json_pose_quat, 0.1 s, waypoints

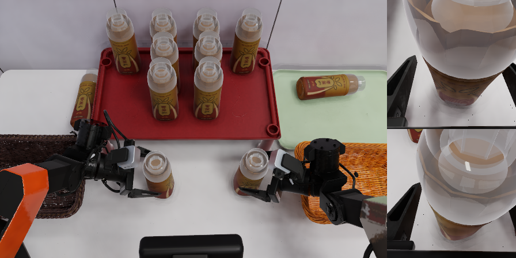R 280 -142 93, 33 85 -41, 94 -35 2, 87. L 277 74 82, -1 -90 -43, -100 2 -1, 87. Camera -3 -1 862, 46 -1 -89, -1 -100 1
{"right": {"position": [0.280, -0.142, 0.093], "rotation": [0.303, -0.687, -0.483, -0.450], "gripper": 0.087}, "left": {"position": [0.277, 0.074, 0.082], "rotation": [0.376, 0.590, -0.607, 0.377], "gripper": 0.087}}

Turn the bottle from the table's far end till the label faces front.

{"right": {"position": [0.264, -0.169, 0.104], "rotation": [0.240, -0.754, -0.377, -0.481], "gripper": 0.088}, "left": {"position": [0.276, 0.089, 0.089], "rotation": [0.339, 0.655, -0.531, 0.418], "gripper": 0.088}}
